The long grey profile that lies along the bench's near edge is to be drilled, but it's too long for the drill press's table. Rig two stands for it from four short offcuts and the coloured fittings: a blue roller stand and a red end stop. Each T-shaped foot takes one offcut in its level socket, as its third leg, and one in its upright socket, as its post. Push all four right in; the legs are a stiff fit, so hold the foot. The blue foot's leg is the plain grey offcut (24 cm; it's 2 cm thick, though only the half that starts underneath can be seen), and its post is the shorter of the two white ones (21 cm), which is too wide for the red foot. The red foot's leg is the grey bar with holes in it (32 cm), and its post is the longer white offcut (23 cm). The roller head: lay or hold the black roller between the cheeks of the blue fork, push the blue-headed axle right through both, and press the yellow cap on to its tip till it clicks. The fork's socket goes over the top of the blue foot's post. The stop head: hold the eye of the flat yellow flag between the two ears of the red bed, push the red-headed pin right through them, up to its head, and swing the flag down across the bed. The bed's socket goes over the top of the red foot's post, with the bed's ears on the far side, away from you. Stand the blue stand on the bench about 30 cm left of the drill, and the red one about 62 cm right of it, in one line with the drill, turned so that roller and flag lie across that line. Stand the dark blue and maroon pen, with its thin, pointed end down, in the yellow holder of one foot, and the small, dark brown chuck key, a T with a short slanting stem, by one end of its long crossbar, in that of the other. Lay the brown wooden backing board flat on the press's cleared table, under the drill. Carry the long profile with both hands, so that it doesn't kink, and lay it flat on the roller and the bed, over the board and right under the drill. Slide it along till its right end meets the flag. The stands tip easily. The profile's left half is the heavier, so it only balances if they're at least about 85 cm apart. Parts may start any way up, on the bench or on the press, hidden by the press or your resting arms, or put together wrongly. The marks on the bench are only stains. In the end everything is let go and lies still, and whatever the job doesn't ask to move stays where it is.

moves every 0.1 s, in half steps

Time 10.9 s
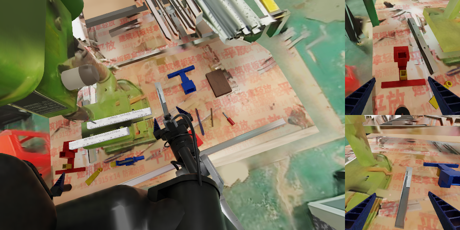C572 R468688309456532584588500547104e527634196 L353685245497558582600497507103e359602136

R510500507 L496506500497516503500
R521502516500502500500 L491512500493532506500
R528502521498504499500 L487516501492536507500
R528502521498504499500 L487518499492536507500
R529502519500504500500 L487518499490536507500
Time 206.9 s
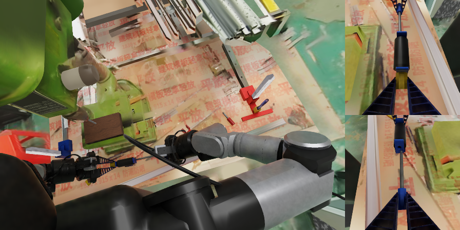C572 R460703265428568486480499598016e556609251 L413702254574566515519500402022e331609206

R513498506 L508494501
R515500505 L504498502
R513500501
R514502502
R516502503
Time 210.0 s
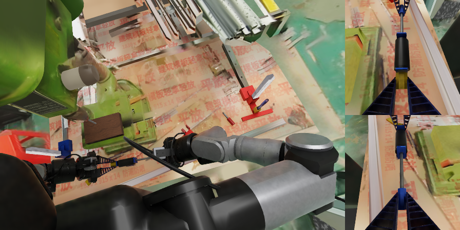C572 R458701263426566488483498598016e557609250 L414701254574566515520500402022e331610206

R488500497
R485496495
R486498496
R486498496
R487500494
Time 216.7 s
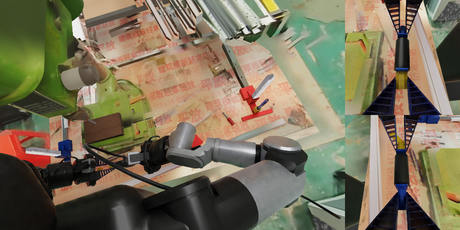C572 R439694258428568485478499597016e548621251 L416694252572567519526500404022e328602207

R524460495502490501490 L530462487502494501490
R524460495502490501490 L530462487502494501490
R512476497500494500490 L519476493503496499540
R501490498 L506490496501498498540
L499500497500500500534
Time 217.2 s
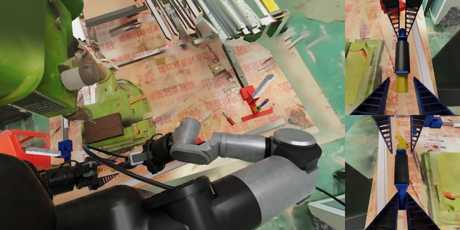C572 R443688257429568481473498596016e552615254 L421687251571566523530501405053e327599206

L495504498499500502515
L495504498
L495504498
L496504498
L496506498
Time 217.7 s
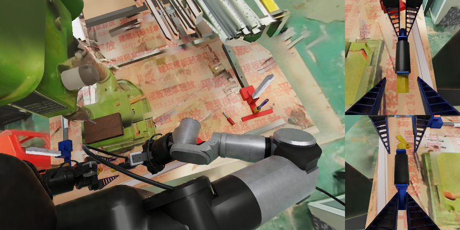C572 R443688257429568481472499596016e552615254 L421687251571566523530501405062e327599206

L506504492500502489500
L501510498504500486500
L487526505503498493500
L493516501505500485500e506564419
L501514498504504476500e517602374
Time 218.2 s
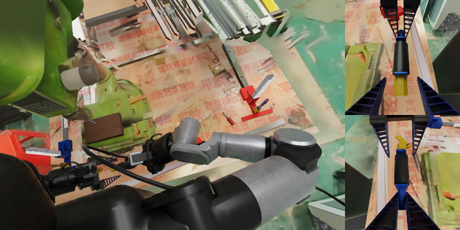C572 R443688257429568481472498596016e552615254 L423689250577559523528501404062e328602206

L497504501506500472500e523594376
L495502506510496463500e538596386
L490508507506494476500e529558434
L491516505502494481500
L499512502505500478500
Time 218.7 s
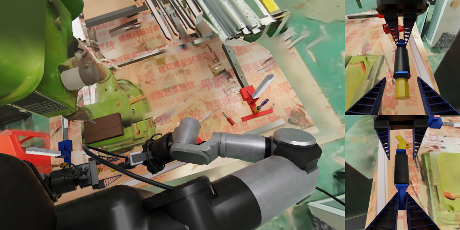C572 R443688257429568481472498596016e552615254 L424689251588539526527501404062e334619189

L496518498503498479500
L496518498504498482500
L498516499504498482500
L498516499503500479500
L496514498502500486500
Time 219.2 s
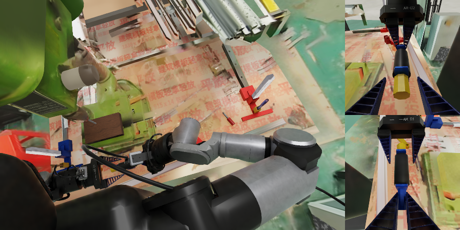C572 R443688257429568481472498596016e552615254 L425691252595518527527500404062e344630186

L495514498
L497508497
L498504495
L498504495
L498506495
L498504495
L498504495
L497504497
L498504495
L498504495
L497504497
L497504497
L497504497
L497504497
L497504497
L499504497
L499504497
hold
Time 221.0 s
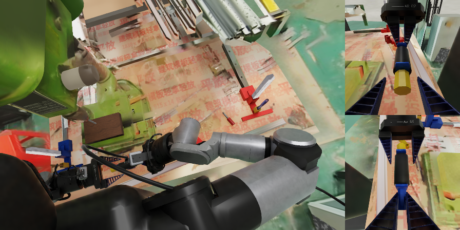C572 R443688257429568481472498596016e552615254 L425692252595517527528500404062e345632187

hold
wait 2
L519504502502500501500
L538506508503500503500
L542504508
L538502508
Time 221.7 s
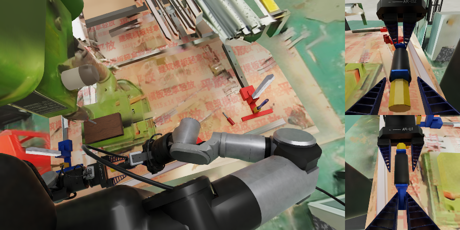C572 R443688257429568481472498596016e552615254 L431694253594519528528501404062e347634187

L521500507503500499460
L507498503503500499460
L499498502500500500460
L500500500500500500468
L500500500500500500468
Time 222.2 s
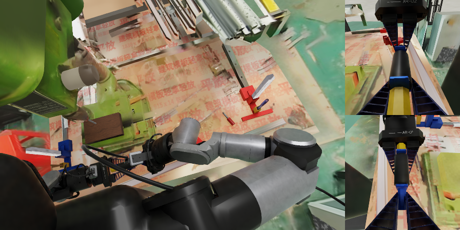C572 R443688257429568481472498596016e552615254 L433694253594518528528502404033e348635188

L500500500500500500468
R500500500500500500530
R500500500500500500530
R500502500500500500524
R502502501500500500505
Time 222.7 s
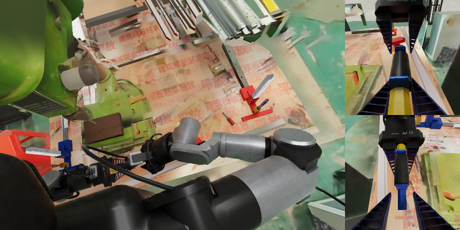C572 R442688257429568481472498596045e552615254 L433694253594518528528502404033e348635188

hold
hold
hold
R514490502
R524480504
R524478506
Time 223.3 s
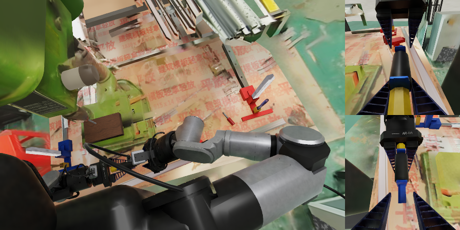C572 R446685258429568481472498596045e554611255 L433694253594518528528502404033e348635188

R512488503
R510490502
R513488501
R512490503
R508492501
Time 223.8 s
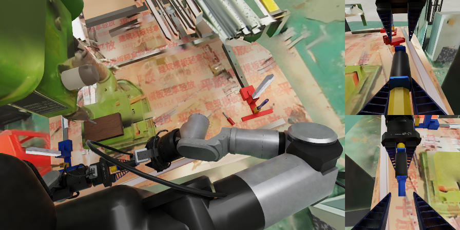C572 R449682259429568481472498596045e556606255 L433694253594518528528502404033e348635188

R508492501
R509492500
R507494499
R506494501
R506494501
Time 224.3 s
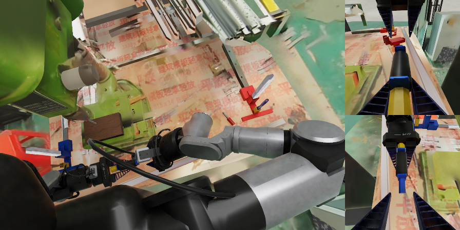C572 R451681259429568481472498596045e557603255 L433694253594518528528502404033e348635188

R503496499
R501500498
hold
hold
R515504505496512505536 L476490505499484502490
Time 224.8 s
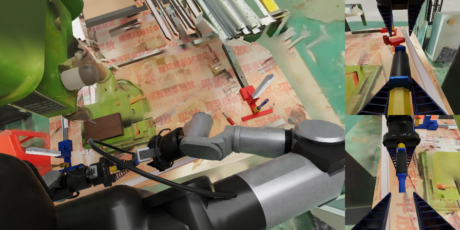C572 R451680259428567482474498596052e558601255 L432694254594518530530502405033e348634186

R532506512494524508536 L451482507498468504490
R544512515492530507522 L441480504498462505490
R543512513492530507505 L445478506498464505490
R544512513495530506500 L445476506498464504490
R544512513496530505500 L443476505498464504490
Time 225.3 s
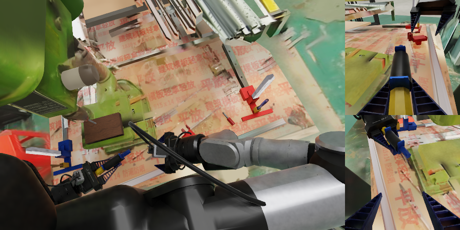C572 R460682263420560498499502600081e563593246 L417689256578523559560502420033e347626168

R545512512497530503500 L443478505498462505490
R543510511498532504500 L442476507498462505490
R543508513502532501500 L443476505498464504490
R544508513503532499500 L442476507500464504490
R541506512501530498500 L438472507500464504490
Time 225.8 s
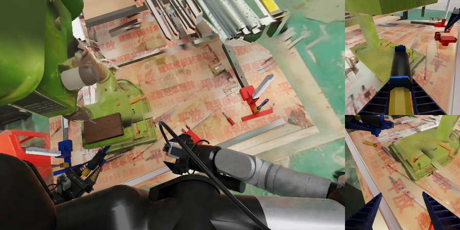C572 R471684267422559521527501596081e566592229 L402683258553527581583504444033e354620151

R541508512502530496500 L436466506501464503490
R524504506502518496500 L458476505502478501490
R519506506497514497500 L463472505504482500490
R522508510496516494500 L448462508506478501490
R523510508496518494500 L443458505504476500490
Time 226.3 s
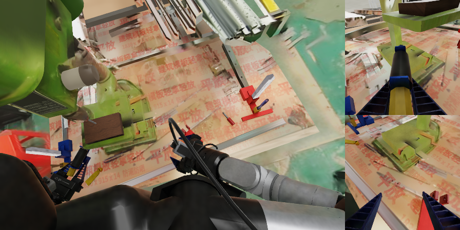C572 R479686271430562535545499589081e566589226 L389674260533525591593506465033e363617142

R519508506494516493500 L444456508506478501490
R520510509493516492500 L445452510507480499490
R519510511493516492500 L445452510507482499490e518488484
R509506504495508496500 L467470505504490500490
R507506503494508493500 L469470506506490501490
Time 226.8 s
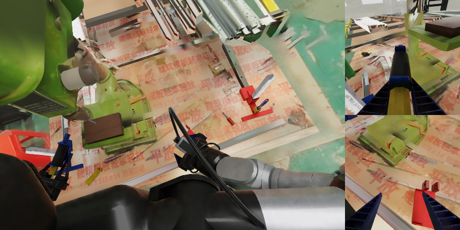C572 R484688273440569541556501583081e566585235 L377664262519519596598506479033e368614137

R516510509491514491500 L457458509509484500490
R517510512491514491500e497496527 L449448512509482500490
R508504506495506496500 L469470506504490500490
R507504508495508496500 L466470507504488500490
R517510512493514492500 L452460509505482498490
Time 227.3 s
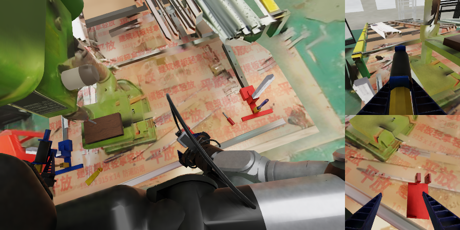C572 R488691276448574542564502577081e565584241 L368656264508515599599506491033e372614135

R518510514492514490500 L445452510506480501490
R518510514492514490500 L447466507503478499490
R516510514491514491500 L453480503499476497490
R513508510493512492500 L462486503499478497490
R507504508495506496500 L475488502501486498490
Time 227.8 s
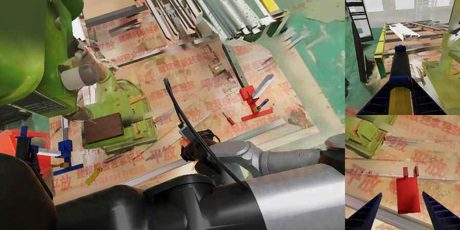C572 R493694280462582542575501567081e564585246 L354648266487513598599504512033e378616135

R506504505495506496500 L479492502499490497490
R508506506495508496500 L478494501498488499490
R506504507495506496500 L481492503500490500490
R505504504497504497500 L485492504500492500490
R505502504499504497500 L486494502498492499490
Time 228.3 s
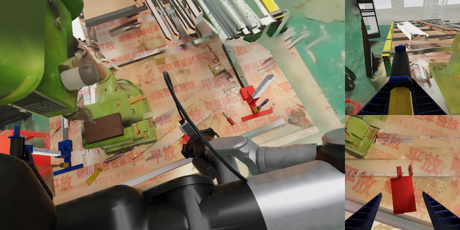C572 R496695282467585541578500562081e563586248 L349648266479516596598502521033e380618135

R504504502496504498500 L488494503500494500490
R502504501496504498500 L490494502500494500490
R503502503 L488496501500494500490
R504502502496504498500 L490494502500494500490
R504502502 L492496503
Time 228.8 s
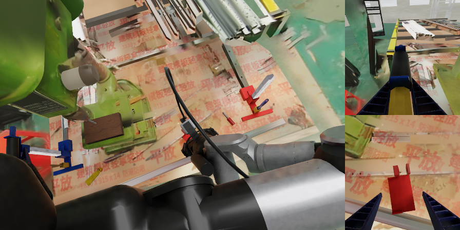C572 R496696282470587540580501560081e563586249 L347647266474517595596501527033e381619136

L498494504
hold
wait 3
L499504502
L497508501
L498512499
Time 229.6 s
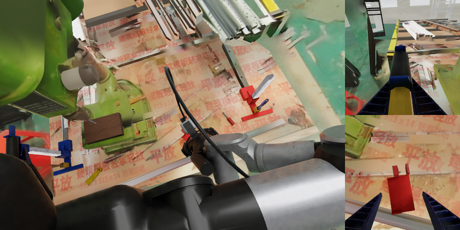C572 R497696282470587540580500559081e563586249 L346647266473516595596502527033e381620136

L498512499
L498514499497500501490
L498512499
L500508500
L500504500
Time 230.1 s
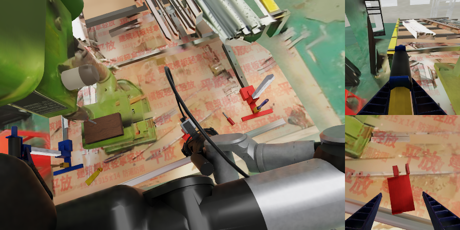C572 R497696282470587540580500559081e563586249 L346649266473517595596502527033e382620137

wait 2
L500508500
L500512500
L500512500
L500508500
L500508500
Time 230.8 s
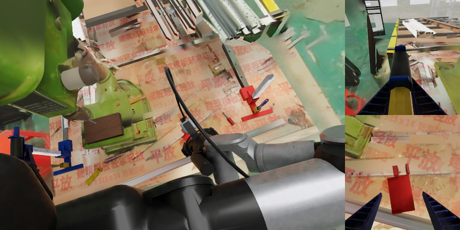C572 R497696282470587540580500559081e563586249 L346651266473517595596502527033e382621137

L500510500
L500512500
L500510500
L500510500
L500510500
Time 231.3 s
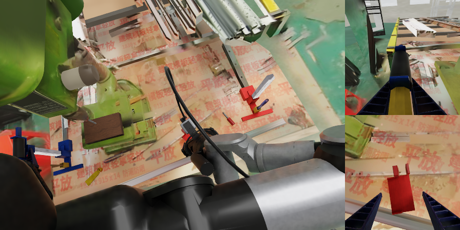C572 R497696282470587540580500559081e563586249 L346654266473517595596502527033e383622138

L500512500
L500510500
L500510500
L500510500
L500512500
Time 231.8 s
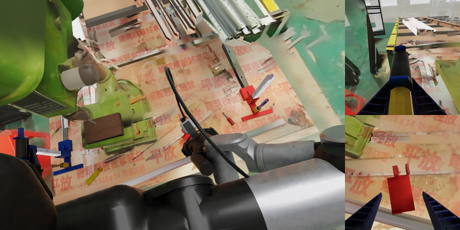C572 R497696282470587540580500559081e563586249 L346656266473517595596502527033e384623138

L500510500
L500510500
L500510500
L500512500
L500510500
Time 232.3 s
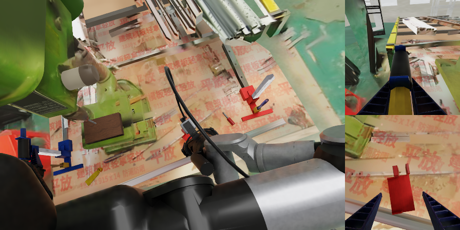C572 R497696282470587540580500559081e563586249 L346658266473517595596502527033e385624139

L501506498
L501504498
L499504497
L499504497
L501504498
L501504498
L499504497
L499504497
L499504497
L501504498
L501504498
L499504497
L499504497
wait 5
R491516505503486499500
R481532507503474499500
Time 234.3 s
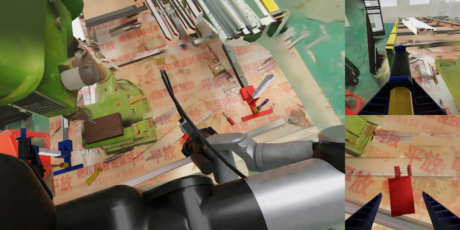C572 R495698283468587538576499565081e563588250 L346658266473517595596502527033e385624139

R483536510500484500500
R486534516500492500500
R487532514
R487532514
R492518507500502500460 L500502500500498500531
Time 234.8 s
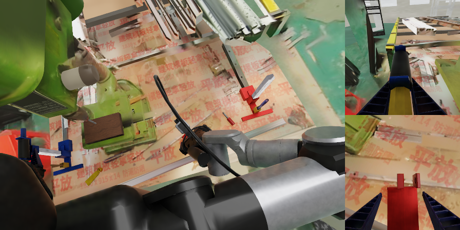C572 R492706286465587536571500570074e561596251 L346658266473517595596503527035e385624139

R498504504500502500460 L500502500500498500531
R502500501500500500460 L502500501500500500526
R500500500500500500460 L503494503502500501507
R500500500500500500460 L503494503
R500500500500500500460 L503494503
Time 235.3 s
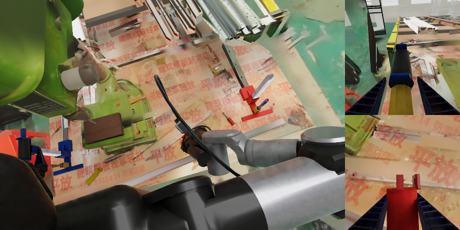C572 R492706286465587536572500570052e561597251 L346659266472517594596502528062e387624139

L501494503
R498498499500502500490 L510490474
R499494497500504500490 L518486445
R497494497 L513490451
R496490500502504501490 L512504459498494490500
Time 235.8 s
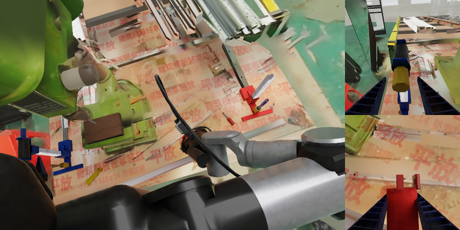C572 R492706285466587536573500568052e561597251 L348658258472517594596502528062e392619135

R497488503502506501490 L514516454496488479500
R494488499500506500490 L514530460494486469500
R494488499 L511536474495484467500
R492490499502506501490 L511538481495484467500
R496490500502508501490 L510540478493484466500
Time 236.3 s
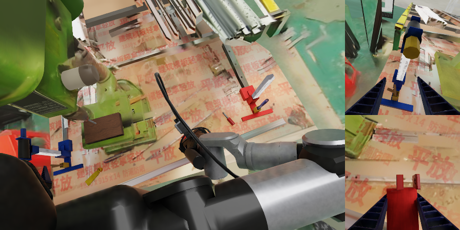C572 R491704285469587539577499564052e561598250 L351668248465532588587477543062e398613132

R493494497499508502490 L510538478495484467500
R494496499500508500490 L511538481495484467500
R493496497502508501490 L509540480493484466500
R493496497502508501490 L509538480495484467500
R493498497500510500490 L509538480495484467490
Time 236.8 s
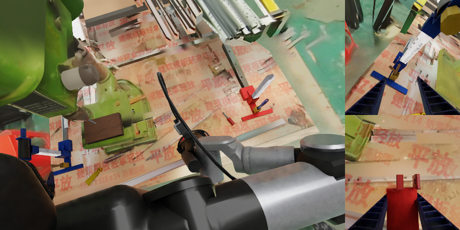C572 R490703283472587541582499558052e561600248 L353680242465549580569455557061e397612131

R492496499502510501490 L509540480493484466490
R492496499501508503490 L508538482493484466494
R495498498499508502490 L508534486495484467500
R495498498500510500490 L505528489494484469500
R493498497502510501490 L503524493494484469500
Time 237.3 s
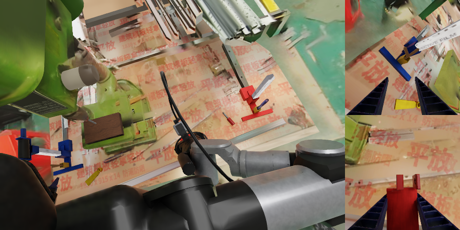C572 R490703282475587542586499551052e560604246 L355690236470563571544443569053e393612131

R492496499502508501490 L503518499494484469500
R495496498500508500490 L503514503493484471500e480516511
R495496498502510501490 L504508506493482471500e482520512
R495498498502510501490e496520480 L501504507493482471500
R493498497500508500490 L501502507492482470500
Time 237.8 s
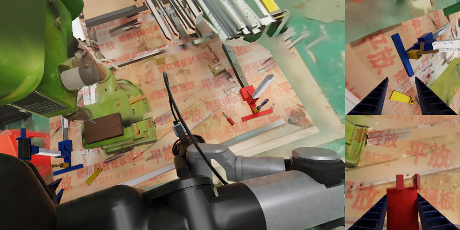C572 R488703281479587545590499544052e559608243 L357696234480577561513441579053e386615133

R494496499502508501490 L499502506491482472500
R494496499501510503490 L500498509493482473500
R495496498500510500490 L498496510491480472500
R495496498500510500490 L500496509491480472500
R492496499502508501490 L504496511492482474500
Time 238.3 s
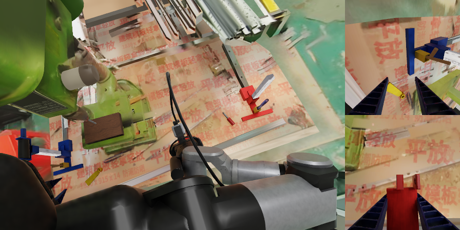C572 R487703280483587546593499536052e557613240 L358697234494587548479452585053e377620138

R495498498502508501490 L510500507490480474500
R494498495501510503490 L515500511490478474500
R495502496500508500490 L524502511488478473500
R496504498 L530502511488480473500
R497506501 L537504515490480474500
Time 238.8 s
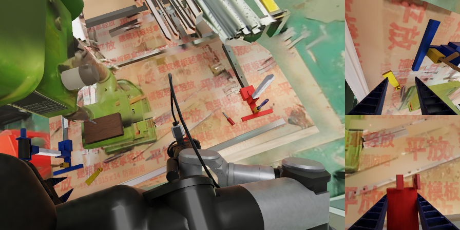C572 R487704279486587547595499531052e556617238 L365699234509592537451471582053e373626144

R499506502502502501490 L542504514490478474500e511534529
R497506501 L546506514489478475500
R498506499500502500490 L538504513491482481500
R498504499 L530502511494488484500
L516500507498494490500
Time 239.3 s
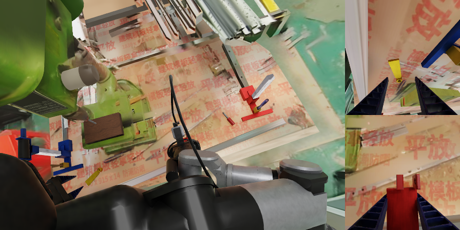C572 R486705279486587548596499530052e555618237 L374700236520593531435489575053e375633149

R499502502 L514500508499494493500
R499502502502502501490 L516500507497492492500
L516500507497494492500
R497500501 L512500508499494493500
R497500501 L512500508499494493500
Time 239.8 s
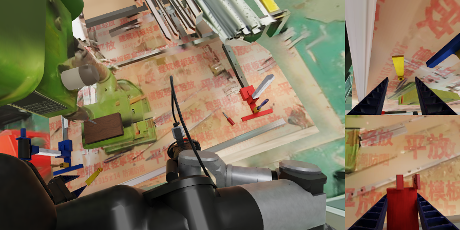C572 R487706279486587548596499529052e555618237 L378701236525592530430496571053e376634151

R497500501 L510500507498496495500
R497500501 L510498507498496495500
R497500501 L512498508498496495500
L508498506
L504498506
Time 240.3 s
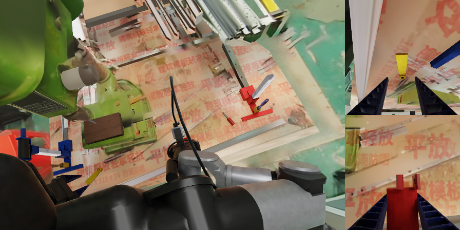C572 R486706279486587548596499529052e555619237 L380701236527592528428500569053e377635152

L500498504
L500498504
L500498504
L500498504
L500498504
L500498504
L500498504
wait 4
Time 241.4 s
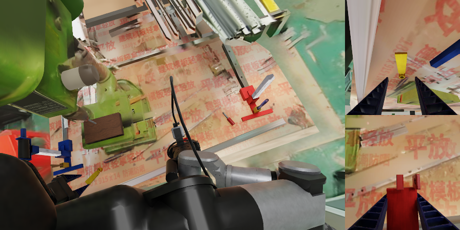C572 R486706279486586548596499529052e554619236 L380701237527592529428500569053e377636152

R500500500500502500530
R500500500500502500530
R502502501498500499524
R502502501498500499506
hold
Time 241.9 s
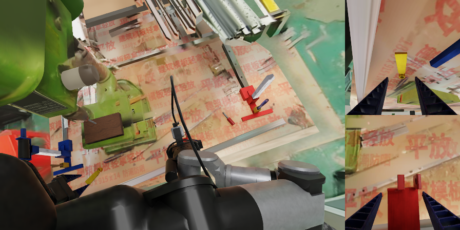C572 R486706279486587548596500528081e555618237 L380701237527592529428500569053e377636153

hold
hold
R508472486
R512442468
R533448480504496502500
R555468499505492502500
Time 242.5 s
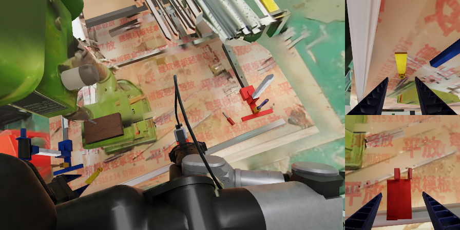C572 R491698276485586549595500530081e559610236 L380701237527592529428500569053e377636153

R548486502504494502500
R543498511504492502500
R558506522505490502500
R571510527506490501500
R571512523506490501500e510440498
